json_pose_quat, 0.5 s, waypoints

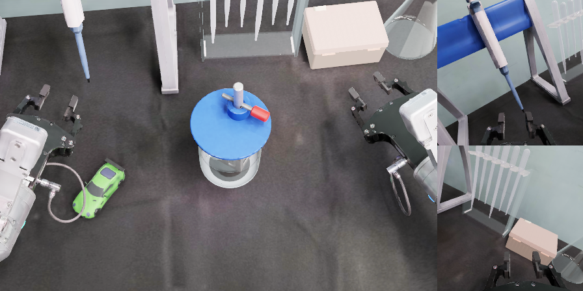R 577 -214 99, 91 37 -17, 40 -86 31, 33. L 580 207 116, 94 -30 -13, -33 -89 -31, 31. Camera 167 24 784, 45 -3 -89, -8 -100 0
{"right": {"position": [0.577, -0.214, 0.099], "rotation": [0.021, -0.719, -0.261, -0.643], "gripper": 0.033}, "left": {"position": [0.580, 0.207, 0.116], "rotation": [0.001, -0.715, 0.231, -0.660], "gripper": 0.031}}

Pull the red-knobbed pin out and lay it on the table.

{"right": {"position": [0.508, -0.107, 0.166], "rotation": [0.228, -0.747, -0.388, -0.489], "gripper": 0.029}, "left": {"position": [0.514, 0.027, 0.198], "rotation": [-0.126, -0.823, 0.255, -0.492], "gripper": 0.028}}
